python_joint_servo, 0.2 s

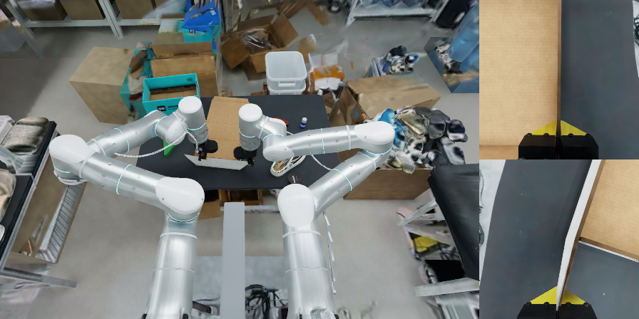R joints -15 59 -4 143 -93 17 75, 604 -48 71, 0 0 -100, 98 19 0, 0. L joints 107 77 11 117 82 21 -31, 630 206 89, -1 0 -100, -99 13 1, 2. Camera -117 -18 1266, 53 2 -85, 0 -100 -2
right.servo_j([-0.257, 1.029, -0.076, 2.500, -1.619, 0.290, 1.307])
right.gripper.move(0.000)
left.servo_j([1.866, 1.338, 0.186, 2.049, 1.424, 0.372, -0.543])
left.gripper.move(0.002)

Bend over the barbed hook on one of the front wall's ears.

right.servo_j([-0.256, 1.017, -0.070, 2.490, -1.618, 0.286, 1.312])
left.gripper.move(0.000)
